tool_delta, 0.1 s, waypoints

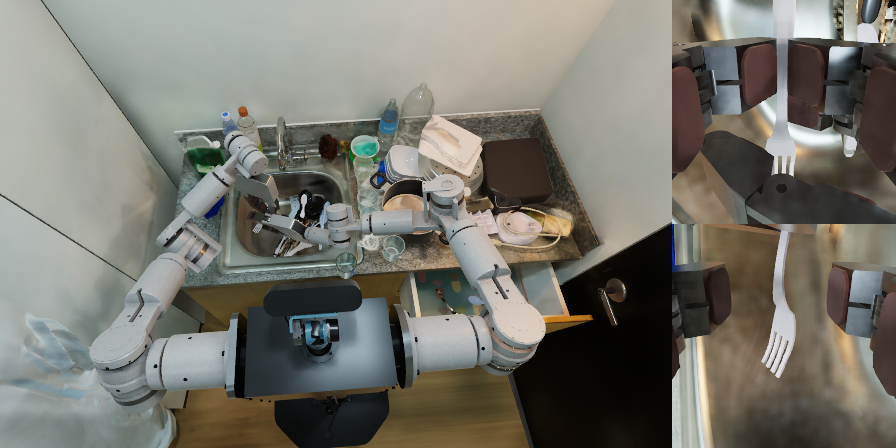R -314 1255 665, -74 51 44, 54 84 -7, 74. L -281 1248 703, 2 100 4, 91 0 -42, 14. Camera 1571, 0 89 46, 100 0 0

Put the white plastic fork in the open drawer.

R500504524500499500468 L500500499500500500499
